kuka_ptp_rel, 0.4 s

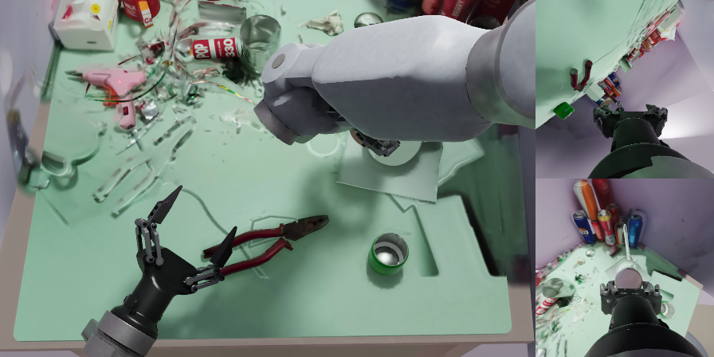R joints 48 86 -118 89 -151 31 49, 552 -182 139, 29 -40 -87, -81 -59 0, 77. L joints 94 -67 -12 -103 -148 24 13, 424 57 153, 84 -53 11, 34 68 65, 101. Camera 89 -17 1030, 39 -1 -92, -2 -100 0

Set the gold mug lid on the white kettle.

R: PTP_REL {A1 -1.44, A2 -2.39, A3 -2.74, A4 -4.15, A5 -2.21, A6 -5.16, A7 -0.93}
R: GRIP(58.6)
L: GRIP(101.8)
